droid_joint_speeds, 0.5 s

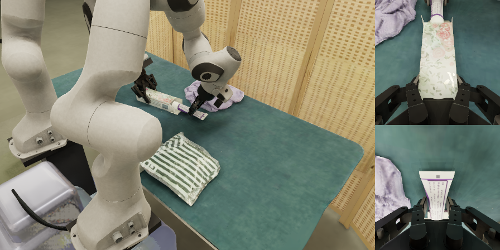R joints 22 29 -4 -123 52 141 2, 497 -24 31, -13 45 -89, -96 -28 0, 36. L joints -16 20 17 -144 -84 141 106, 435 184 25, 16 -55 -82, -96 -28 0, 54. Camera -196 -708 721, 54 56 -62, 72 -69 0

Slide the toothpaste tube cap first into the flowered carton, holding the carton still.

[0.09, 0.00, 0.09, 0.00, 0.03, 0.09, 0.12, 1.00, 0.00, 0.00, 0.00, 0.00, 0.00, 0.00, 0.00, 0.84]
